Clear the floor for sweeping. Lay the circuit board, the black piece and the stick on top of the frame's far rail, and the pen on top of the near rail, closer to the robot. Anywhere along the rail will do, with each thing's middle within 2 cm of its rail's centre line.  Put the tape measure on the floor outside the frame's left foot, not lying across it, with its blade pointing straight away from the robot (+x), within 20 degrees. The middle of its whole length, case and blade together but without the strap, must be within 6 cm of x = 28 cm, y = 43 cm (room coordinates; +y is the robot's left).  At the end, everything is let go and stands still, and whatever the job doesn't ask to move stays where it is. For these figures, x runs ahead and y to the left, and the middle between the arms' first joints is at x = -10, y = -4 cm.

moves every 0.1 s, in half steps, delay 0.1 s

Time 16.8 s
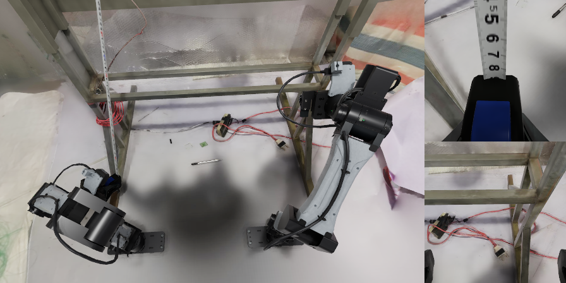C558 R570622362496558582600500505098 L405698329545557569583502444033

L434448492529452480490
L420448489523450481490
L436452494519464489490
L431464486507468490490
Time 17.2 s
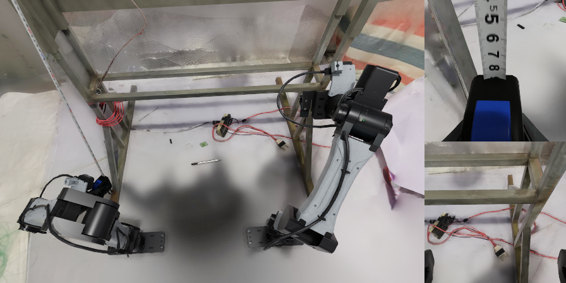C558 R570622362496558582600500505098 L397695326533547582593496464033

L423476474496466492490
L426482470492468494490
L426492464484472495490
L418500459476476499490
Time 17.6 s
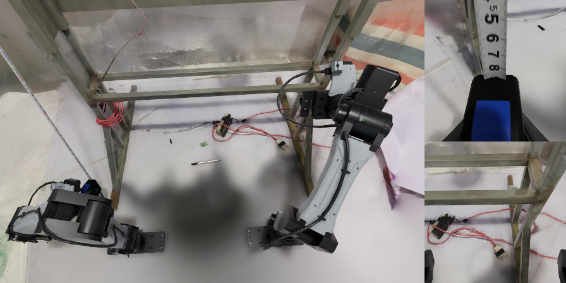C558 R570622362496558582600500504098 L388695322524549584597490478033

L426500464476478501490
L430506462470482502490
L432512456462484500490
L432516456456486503490
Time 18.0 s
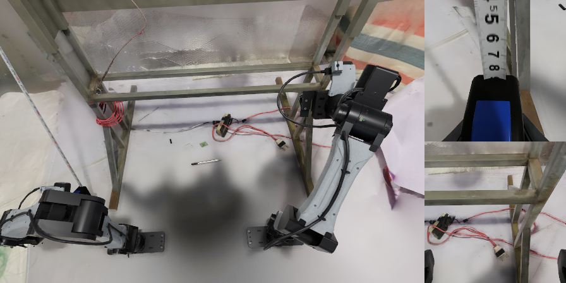C558 R570622362496558582600500504098 L379698316519562576598487486033

L438518458454488505490
L446518461452490505490
L450518463452492505490
L454516465450492507490
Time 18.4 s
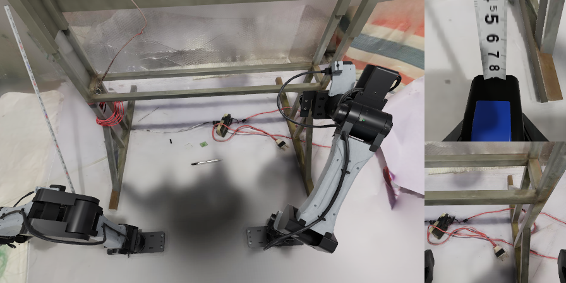C558 R570622362496558582600500504098 L372704310516580558599486492033

L458514468449492511490
L462510470449492513490
L464510470451490513490
L470514468451490513490
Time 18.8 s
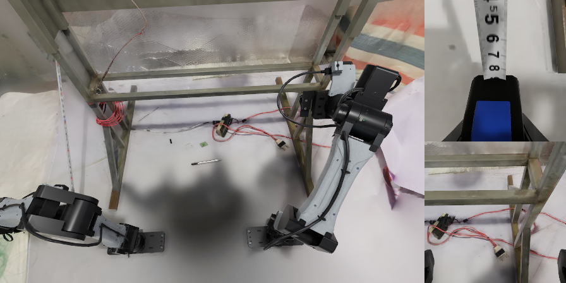C558 R570622362496558582600500504098 L368709305514593534599488494033

L478518469449490511490
L488522469447492509490
L496530468447492509490
L496532468449490511490
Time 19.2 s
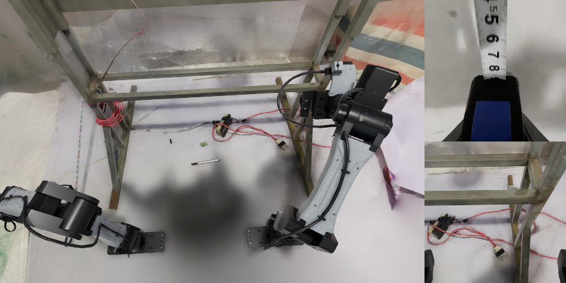C558 R570622362496558582600500504098 L366714302509599508600492495033

L498530468451490511490
L494526472459490512490
L493522476465492510490
L493516480473492508490
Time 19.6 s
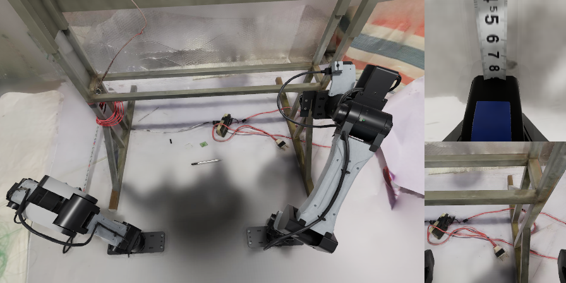C558 R570622362496558582600500504098 L367720299504599485600495496033

L493512484481492509490
L493510488488494507490
L494510492492494506490
L496512494492496504490
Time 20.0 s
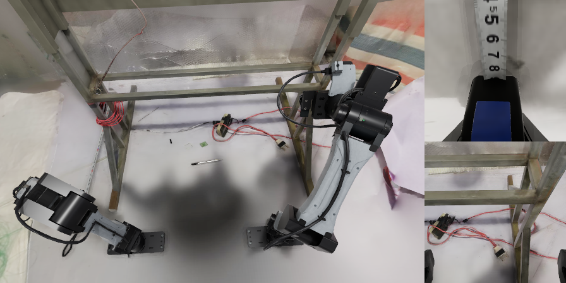C558 R570622362496558582600500504098 L367723297502597477600497498033

L496512496494496504490
L496508496494496504490
L496502496496496504490
L496500496498496504490
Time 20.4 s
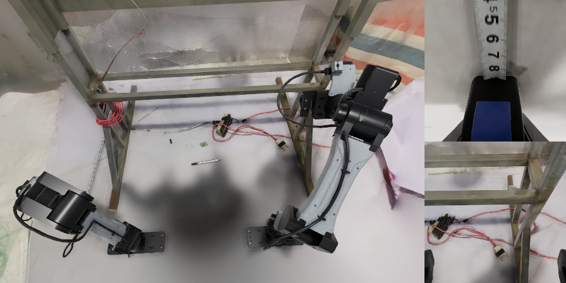C558 R570622362496558582600500504098 L367724297502597474600498497033

L496500496498496504490
L496500496
L496500496
L496500496
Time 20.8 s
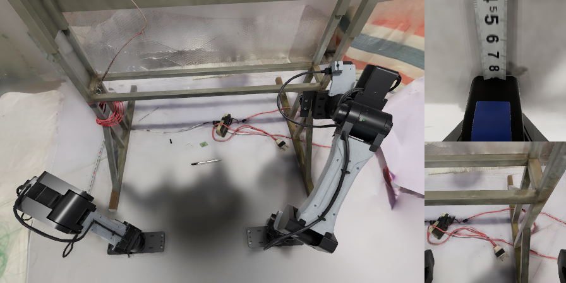C558 R570622362496558582600500504098 L367724297501597474600498497033

L496500494
L496500496
L496500496
L496500496
L496500496
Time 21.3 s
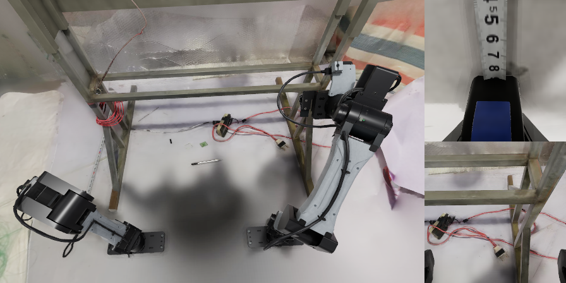C558 R570622362496558582600500504098 L367725297501596474600498498033

L496500496
L496500496
L498500496500498502528
L498500496500498502528
L498498498500498500523
L500496498
L498496498
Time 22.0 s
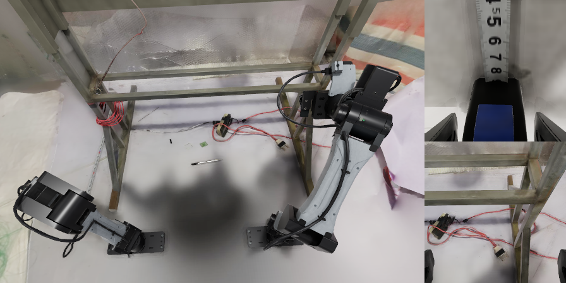C558 R570622362496557582600500504098 L366725297500597474600499498060

L498496498
L498496498
L498496498
L498496498
L496496498
L496496500
L494496500
L494496500
L496496500
L494496500
L494496500
L496496500
L494494500
L496496500
L488452503504498504500
L482410505506496508500
L487380525513496513494
L495368544521496517494
L527412556523496513490
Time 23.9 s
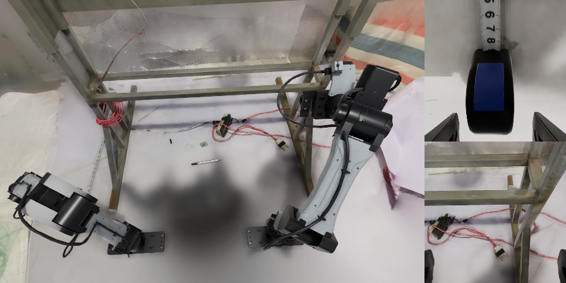C558 R570622362496557582600500504098 L367714297502596473600497500056

L548456567526496509493
L566486568524496503500
L563498550520494497500
L563498552522492499493
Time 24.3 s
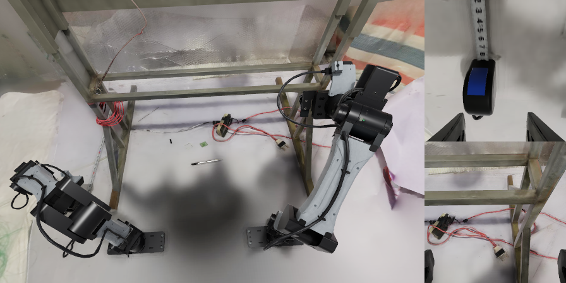C558 R570622362496557582600500504098 L373706305497598483600503500048

L565494560524492501493
L572492570528494504500
L549492553522492503500
L553494547522492499493
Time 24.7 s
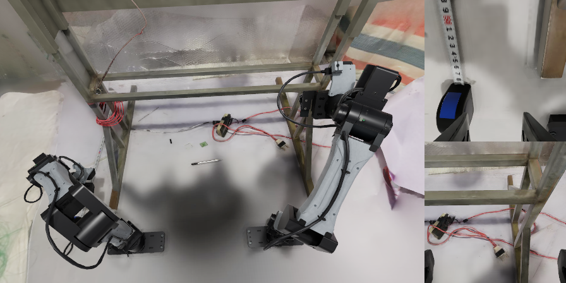C558 R570622362496557582600500504098 L382706314495600492600505501041

L561496552524492499493
L575496562528494500500
L558494545522492499500
L558494541522490497500
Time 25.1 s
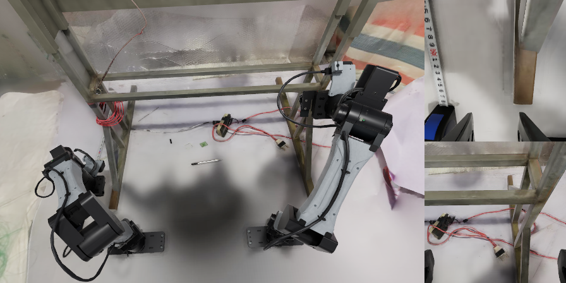C558 R570622362496557582600500504098 L390706322493600502600507502035

L563496546524492497500
L577496556528494498500
L558496539522492495500
L556498539522490497500
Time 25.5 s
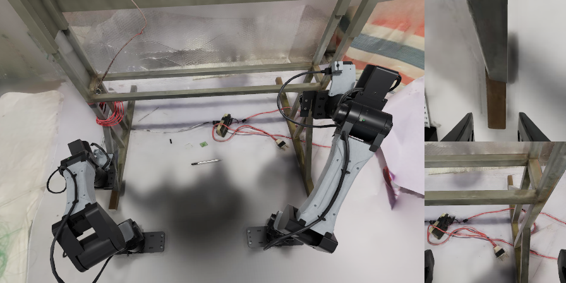C558 R570622362496557582600500504098 L399706330492599513600508504035

L559498547524488501500
L561498548526490503500
L558502545524488503500
L555508547524486501500
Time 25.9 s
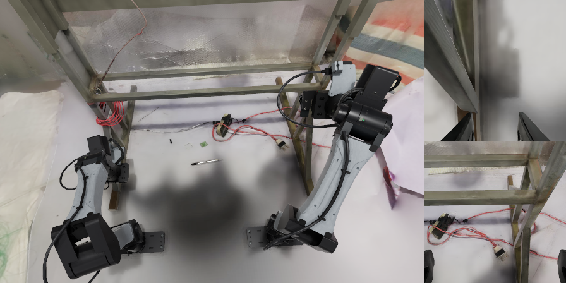C558 R570622362496557582600500504098 L409706339490596526599508506035

L557510553524486501500
L538508530514488499500
L534514530514488499500
L540520542518488501500
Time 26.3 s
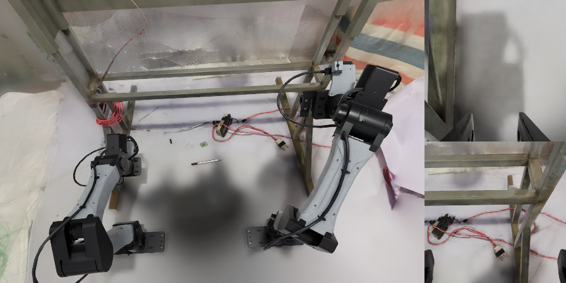C558 R570622362496557582600500504098 L417707348489592538599508510035

L551524553520490501500
L532520530512490503500
L530516530514488503500
L538514542522490503500
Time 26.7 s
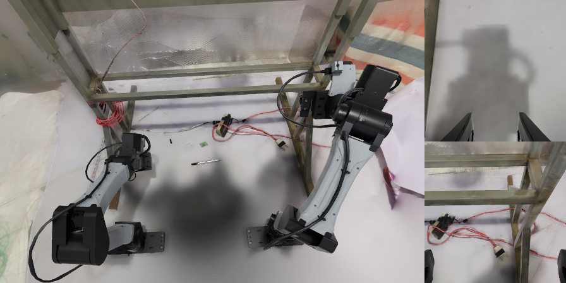C558 R570622362496557582600500504098 L424710357487587548599507514035

L549518553526490503500
L531518526514490503500
L529516524514490503500
L538510538524490503500
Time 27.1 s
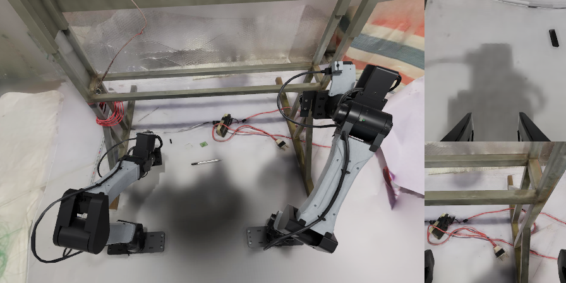C558 R570622362496557582600500504098 L432712366486580559598505517035

L550514543526490503500
L548522539524488505500
L542518536524488505500
L534516532522488505500
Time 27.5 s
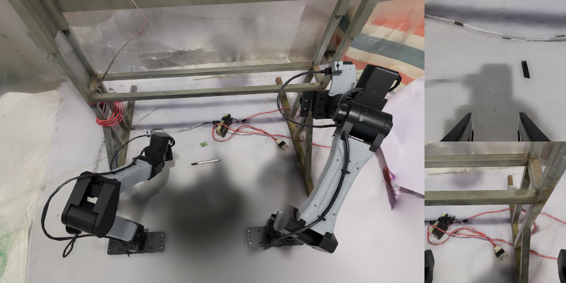C558 R570622362496557582600500504098 L441714375484569571598502520035

L523510521516490505500
L513510521512492505500
L509508523512492503500
L509506523510494503500
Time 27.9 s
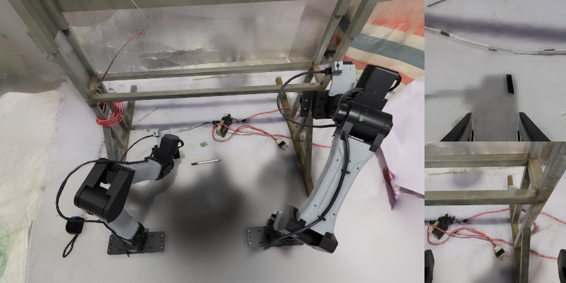C558 R570622362496557582600500504098 L445717380481562576597501523035

L511502521508496502500
L513496523510498501500
L517492525510500501500
L517490525510500501500
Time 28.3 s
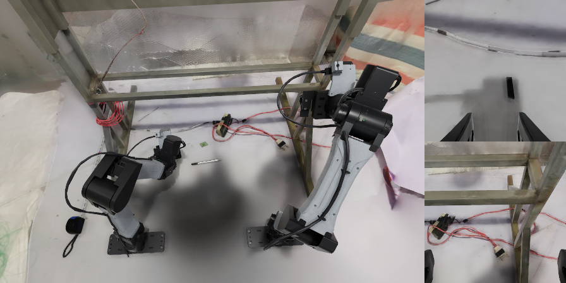C558 R570622362496557582600500504098 L445720382479560577597502525035

L517488523510500501500
L513486517508500500500
L511486511
L512484509
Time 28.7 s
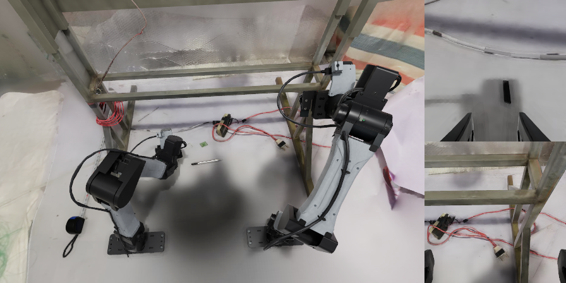C558 R570622362496557582600500504098 L446721383479559578597501526035

L512484509
L509486511
L509484511
L510486509
L510486509
L510486509
L510486509
L510486509
L510486509
L508486508
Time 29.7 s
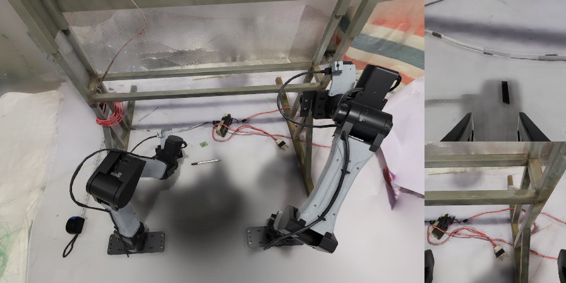C558 R570622362496557582600500504098 L447721383479558578597501525035

L506490508
L504492506
L504494504
L504496504
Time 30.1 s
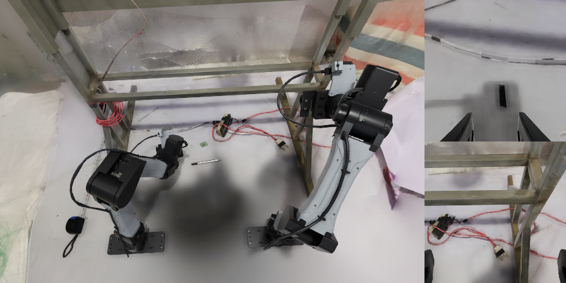C558 R570622362496557582600500504098 L447720384478557579597501526035

L502496502
L502496502
L502496504
L502496504
L502496502
L502496504
L502496504
L502496502
L502496504
L502510530500502500500
L501522552498504498500
L499522546498506500500
L492530538
L492532534
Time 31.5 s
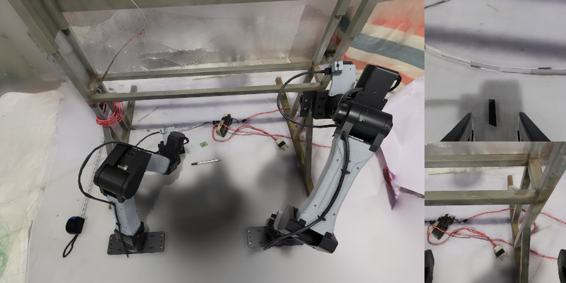C558 R570622362496557582600500504098 L448723390479557580597500525035

L492532528
L493532518
L495526512
L495526510
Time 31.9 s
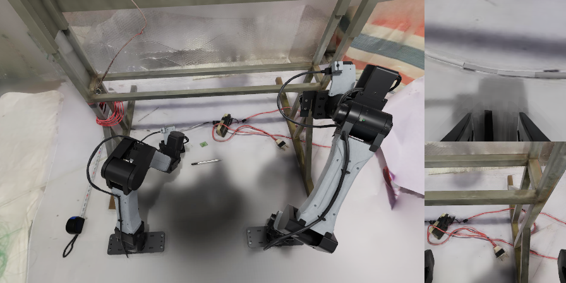C558 R570622362496557582600500504098 L448728393480557580597500524035

L492524506498500500500
L490530499
L490532495494500502500
L489524489492500502500
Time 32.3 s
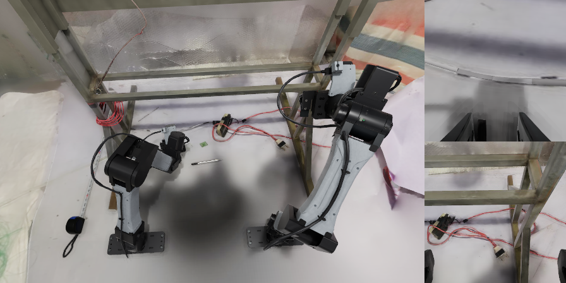C558 R570622362496557582600500504098 L448728395480554582597499524035

L489518485490500503500
L489518485490500503500
L489518485490500501500
L489516485492500502500
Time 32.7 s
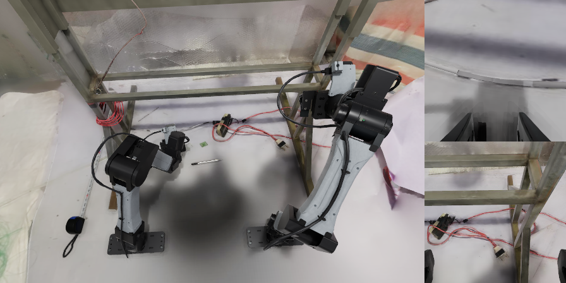C558 R570622362496557582600500504098 L448728396480554582597499525035

L491518485492500502500
L491518485490500501500
L489518485490500501500
L491516485492500502500
L491516485492500502500
L491518485492500502500
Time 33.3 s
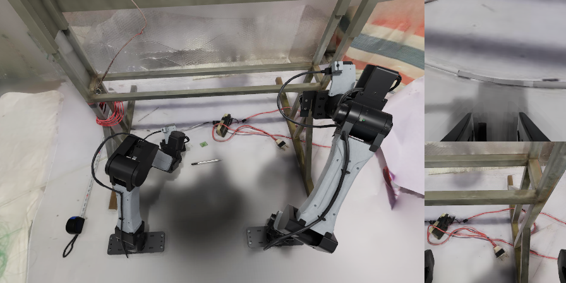C558 R570622362496557582600500504098 L448728396479554582597499525035

L491518485492500502500
L491518485492500502500
L491518485492500502500
L491518485492500502500
L491526485492500502500
L491530485492500502500
L491536485492500502500
L491538485492500502500
L491526485492500502500
L491516483490502501500
L493516484490502501500
L493514486492502502500
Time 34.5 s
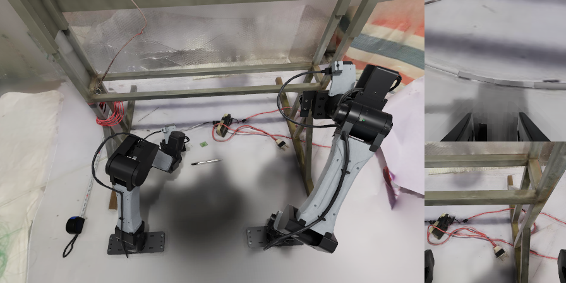C558 R570622362496557582600500504098 L448728396479554582597499525035

L493514488494502500500
L495514488494502500500
L493514488494502500500
L493514488494502500500
L493514488494502500500
L493514488492502500500
L493514488492502500500
L493512488
L493512490
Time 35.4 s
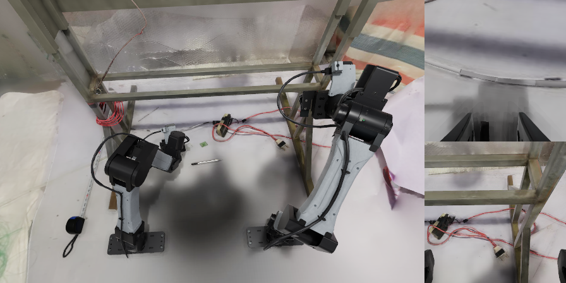C558 R570622362496557582600500504098 L448728395479555581597500525035

L493512490
L493512490
L496506494498500500465
L500500500500500500465
L510502501500504498488
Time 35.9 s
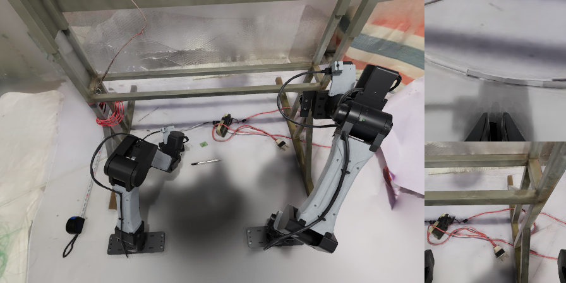C558 R570622362496557582600500504098 L446728395477555581596501527008

L514502499498504498495
L512498499498504498495
L514492501500504498495
L514490501
L514490503
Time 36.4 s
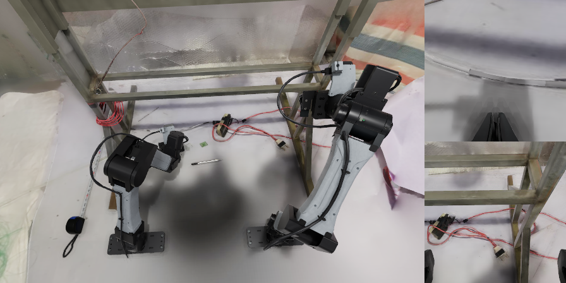C558 R570622362496557582600500504098 L446728395477555580596501527005

L514490503
L514490503
L514490503
L514490503
L514490503
L510492503
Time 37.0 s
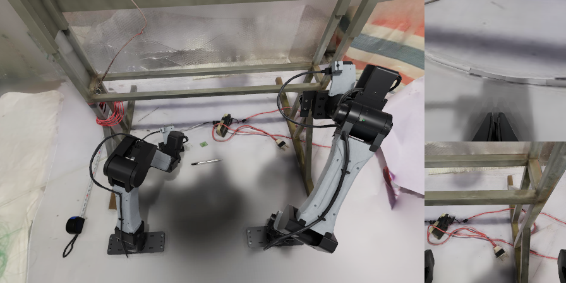C558 R570622362496557582600500504098 L446728395477555580596502527005

L508494504
L508494504
L508492504
L508494504
L508492504
L510494505
L508494504
L508494504
L508494504
L527448510506506492495
L547402513509512488495
L550360495513510489495
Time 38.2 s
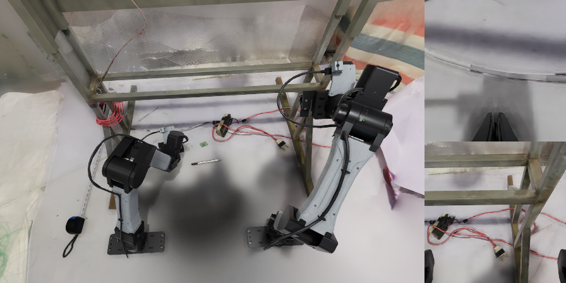C558 R570622362496557582600500504098 L447728393478559578597503525005

L549324487523504491495
L534352500525500491495
L533358492524500493495
L531364476518502497495
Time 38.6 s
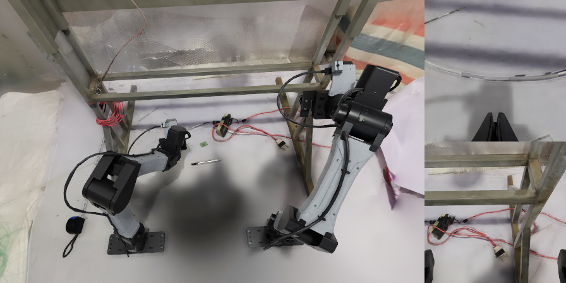C558 R570622362496557582600500504098 L453711388485559579598500519005

L540340462520506497495
L533358488526502493495
L531354488526502493495
L525360475516502497495
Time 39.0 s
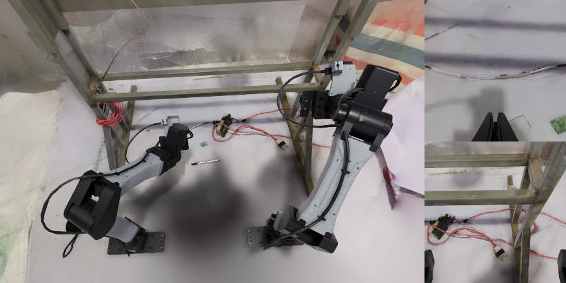C558 R570622362496557582600500504098 L458695380489558581599500514005

L530334468518506495495
L524350493525502489495
L522350493525506489495
L523358485514510495495
